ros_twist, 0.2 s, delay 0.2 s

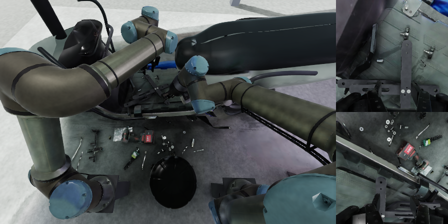R 474 19 513, 17 36 -92, -59 78 20, 55. L 660 143 521, -13 15 -98, 55 -81 -20, 54. Camera 73 2 1131, 45 2 -89, 2 -100 -1

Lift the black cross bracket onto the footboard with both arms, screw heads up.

finished: true
